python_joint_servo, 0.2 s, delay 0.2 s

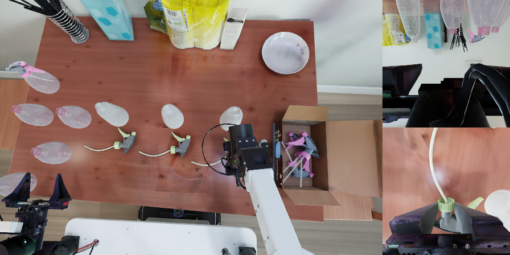R joints 7 105 71 -52 -3 90, 335 -238 55, 5 8 -100, 99 14 7, 28. L joints 1 3 2 -1 1 2, 243 309 183, 100 3 -3, -3 100 3, 88. Camera 310 -146 713, 18 7 -98, 6 -100 -6
right.servo_j([0.122, 1.827, 1.243, -0.916, -0.048, 1.574])
right.gripper.move(0.028)
left.servo_j([0.019, 0.045, 0.035, -0.012, 0.025, 0.027])
left.gripper.move(0.088)

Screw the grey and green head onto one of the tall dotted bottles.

right.servo_j([0.267, 1.753, 1.150, -0.895, -0.041, 1.732])
right.gripper.move(0.000)
